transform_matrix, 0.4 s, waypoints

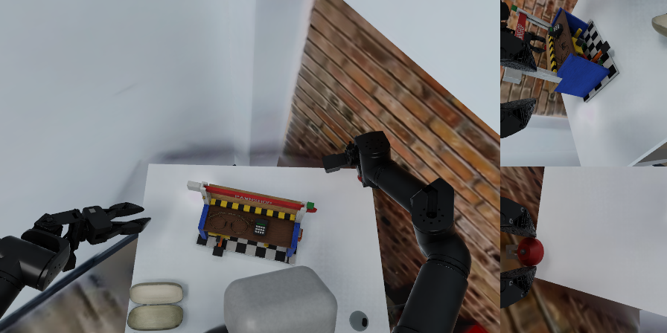R 577 -359 68, 6 -25 -97, 98 17 1, 39. L 370 325 254, 39 -67 -64, 74 64 -21, 35. Camera 75 47 1248, 41 -1 -91, 1 -100 2
right matrix: -0.164 0.985 0.058 0.577 0.952 0.173 -0.252 -0.359 -0.258 0.014 -0.966 0.068; gripper: 0.039
left matrix: -0.550 0.739 0.389 0.370 0.388 0.638 -0.665 0.325 -0.740 -0.215 -0.637 0.254; gripper: 0.035

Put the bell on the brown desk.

right matrix: -0.545 0.807 0.228 0.561 0.792 0.584 -0.178 -0.293 -0.277 0.083 -0.957 0.158; gripper: 0.000
left matrix: -0.533 0.566 0.629 0.391 -0.030 0.730 -0.682 0.286 -0.845 -0.383 -0.373 0.293; gripper: 0.036
